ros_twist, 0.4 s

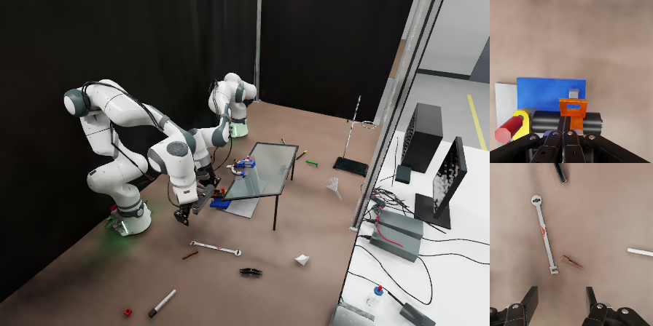R 394 -538 282, -4 5 -100, 3 -100 -6, 57. L 275 -216 116, 28 2 -96, -94 -19 -28, 1. Camera 954 -1103 1122, -39 70 -60, 88 48 0

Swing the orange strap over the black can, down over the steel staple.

right_twist: {linear: {x: 0.000, y: 0.000, z: 0.000}, angular: {x: 0.00, y: 0.00, z: 0.00}}
right_gripper: {position: 0.057}
left_twist: {linear: {x: -0.032, y: -0.004, z: 0.122}, angular: {x: 0.00, y: -0.01, z: 0.00}}
left_gripper: {position: 0.000}
